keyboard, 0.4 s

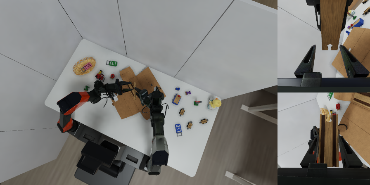R -16 898 196, -64 45 63, 14 87 -48, 41. L -53 914 230, 99 -11 6, 13 87 -47, 52. Camera 1103, 0 98 20, 100 0 0

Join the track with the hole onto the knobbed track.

R> d5 f30 s10 i8 q6 l13 x11 L> a37 w30 k11 q9 j6
